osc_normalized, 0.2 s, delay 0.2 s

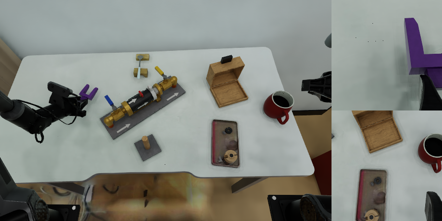R 230 -312 365, 55 -1 -83, -8 -100 -4, 12. L 422 340 55, 72 -34 -61, -44 -90 -1, 25. Camera -10 0 728, 48 2 -87, -3 -100 -3

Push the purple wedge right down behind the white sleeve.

[0.000, 0.000, 0.000, 0.000, 0.000, 0.000, 0.77, 0.166, 0.097, 0.265, -0.082, -0.071, 0.323, 1.00]
